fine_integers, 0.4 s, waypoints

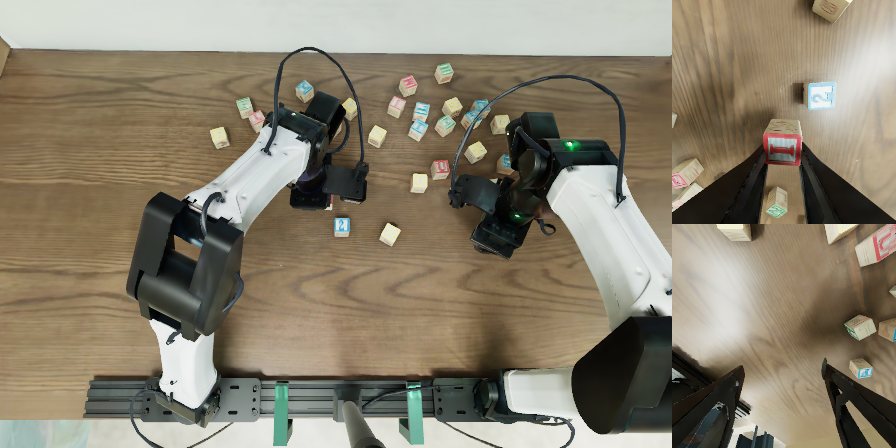R 283 -248 123, -1 0 -100, 87 -49 -1, 79. L 364 54 63, 2 -13 -99, -100 8 -3, 31. Camera 63 34 787, 32 -2 -95, 0 -100 2
28267,-24834,12267,-27113,-15798,219,7922,36404,5435,6336,20787,-22554,1660,3104

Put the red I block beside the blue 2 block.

28270,-24847,12267,-27122,-15794,229,8010,32745,5645,5620,21512,-21614,1583,0
